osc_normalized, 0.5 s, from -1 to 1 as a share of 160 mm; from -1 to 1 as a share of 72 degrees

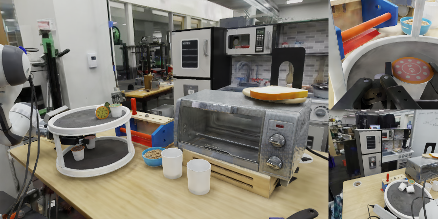R 526 323 66, 39 -90 -20, -92 -40 2, 49. Camera -31 -427 433, 81 52 -28, 53 -85 -5

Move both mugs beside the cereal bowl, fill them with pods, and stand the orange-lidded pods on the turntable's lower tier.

[-0.001, 0.001, -0.002, 0.004, -0.001, -0.001, 0.30]
